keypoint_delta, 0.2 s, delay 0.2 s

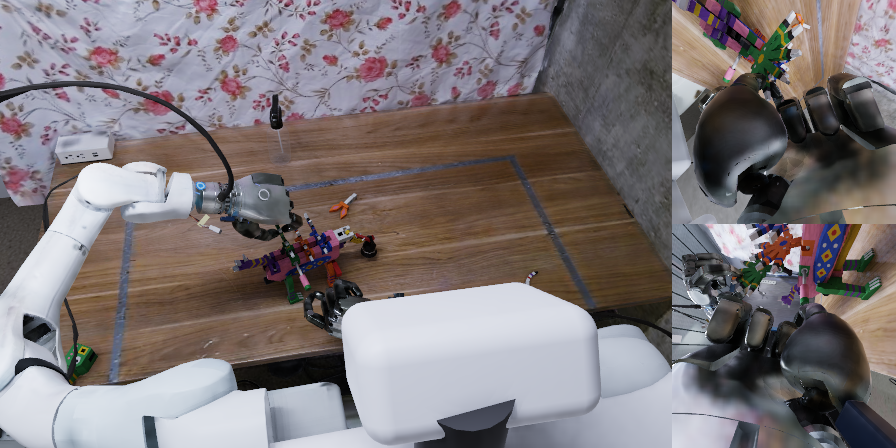R -48 950 564, -69 27 67, 68 57 46, 0, tips 7 -168 230, 6 -172 232, 9 -149 145, 31 -152 139, 49 -153 126. L -104 822 629, 13 96 25, 88 -23 42, 4, tips -28 164 220, -28 177 218, -17 158 128, 3 162 122, 21 171 111. Camera 1060, 0 78 62, 100 0 0

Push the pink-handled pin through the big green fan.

R500500500500500499500500499 L500505501497501499505499503t500499500i500500500r500500500
